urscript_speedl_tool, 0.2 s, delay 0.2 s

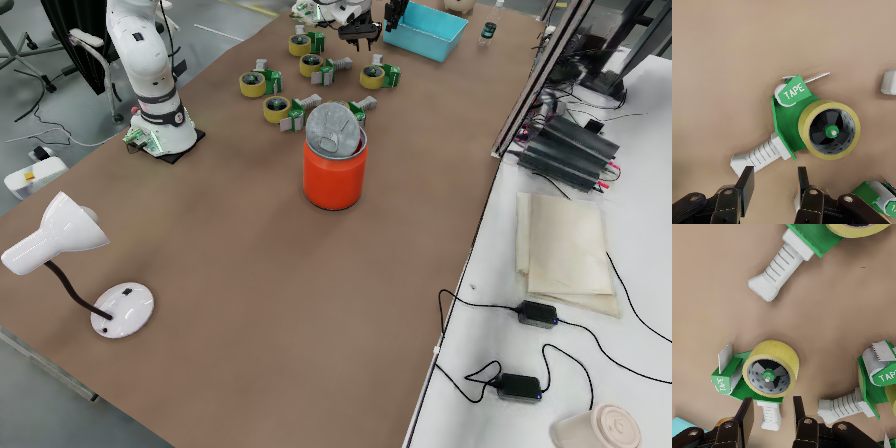R 142 668 1257, 23 92 31, -97 21 11, 37. L 256 670 1415, -7 99 -10, -58 -12 -80, 41. Camera 863, 5 81 58, 100 -6 0

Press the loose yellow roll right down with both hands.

speedl(in_tool([-0.001, 0.000, 0.002, -0.01, 0.01, 0.00]), a=5) # right
rq_move(1) # right
speedl(in_tool([-0.001, 0.001, 0.002, 0.00, 0.00, -0.01]), a=5) # left
rq_move(0) # left
